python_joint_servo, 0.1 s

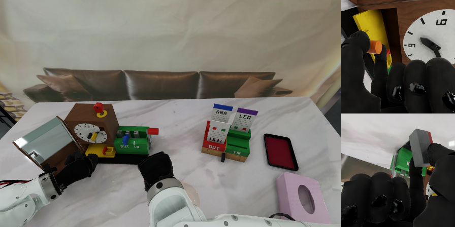R joints -51 -63 2 -108 -64 59 25, 386 55 128, 6 44 -90, -100 0 -6, 14, tips 1 -145 181, 7 -164 173, -8 -135 90, 7 -131 85, 13 -128 73. L joints 69 -37 -30 -66 117 28 34, 505 314 48, 71 27 -65, 55 -80 26, 15, tips -18 145 178, -19 166 169, -19 137 89, -7 134 77, 6 123 69. Camera 169 -13 617, 71 0 -70, -1 -100 -1
right.servo_j([-0.890, -1.107, 0.029, -1.879, -1.121, 1.027, 0.442])
right.gripper.move(0.014)
right.move_thumb(0.001, -0.145, 0.181)
right.move_index(0.007, -0.164, 0.173)
right.move_middle(-0.008, -0.135, 0.090)
right.move_ring(0.007, -0.131, 0.085)
right.move_little(0.013, -0.128, 0.073)
left.servo_j([1.212, -0.653, -0.525, -1.148, 2.048, 0.497, 0.598])
left.gripper.move(0.015)
left.move_thumb(-0.018, 0.145, 0.178)
left.move_index(-0.019, 0.166, 0.169)
left.move_middle(-0.019, 0.137, 0.089)
left.move_ring(-0.007, 0.134, 0.077)
left.move_little(0.006, 0.123, 0.069)

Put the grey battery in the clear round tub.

right.servo_j([-0.862, -0.931, -0.017, -2.060, -1.323, 1.006, 0.744])
right.gripper.move(0.007)
right.move_thumb(0.001, -0.146, 0.181)
right.move_index(0.007, -0.165, 0.173)
left.servo_j([1.156, -0.712, -0.528, -1.061, 2.043, 0.464, 0.635])
left.gripper.move(0.009)
left.move_thumb(-0.019, 0.145, 0.178)
